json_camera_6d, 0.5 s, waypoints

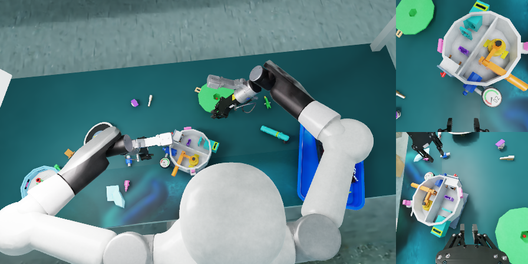R 65 -72 1183, -63 42 65, 1 -83 55, 16. L -196 67 1193, 25 9 96, 20 97 -14, 43. Camera 1260, -1 -36 -93
{"right": {"position": [0.065, -0.072, 1.183], "rotation": [-0.776, -0.356, -0.520, 0.011, -0.833, 0.553], "gripper": 0.016}, "left": {"position": [-0.196, 0.067, 1.193], "rotation": [0.946, -0.231, -0.227, 0.202, 0.969, -0.145], "gripper": 0.043}}

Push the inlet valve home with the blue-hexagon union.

{"right": {"position": [0.065, -0.072, 1.183], "rotation": [-0.776, -0.357, -0.519, 0.012, -0.832, 0.555], "gripper": 0.016}, "left": {"position": [-0.234, 0.087, 1.203], "rotation": [0.690, -0.720, -0.069, 0.708, 0.692, -0.140], "gripper": 0.044}}
